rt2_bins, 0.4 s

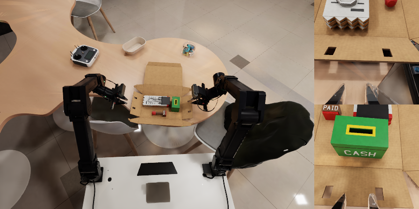R 365 -227 74, 9 68 -73, 99 -13 1, 23. L 405 173 36, -8 -76 -64, -99 11 0, 21. Camera -145 12 875, 53 -3 -85, -5 -100 1

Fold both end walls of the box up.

0 126 112 117 137 126 127 196 128 128 128 128 128 128 196
